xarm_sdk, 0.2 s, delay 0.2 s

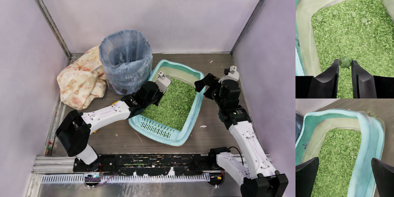R 320 -250 249, 93 9 -36, -9 -89 -44, 87. L 319 -39 175, 67 -56 -48, -68 -72 -11, 19. Camera -154 28 978, 49 0 -87, -1 -100 0
right.set_servo_cartesian([319.7, -250.1, 249.4, -129.3, -55.1, -50.6])
right.set_gripper_position(850)
left.set_servo_cartesian([319.1, -38.7, 174.8, -167.4, -60.5, -54.3])
left.set_gripper_position(182)

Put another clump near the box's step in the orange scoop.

right.set_servo_cartesian([319.8, -250.2, 249.5, -129.2, -55.1, -50.7])
left.set_servo_cartesian([297.9, 107.9, 188.5, -163.0, -69.2, -53.9])
left.set_gripper_position(116)
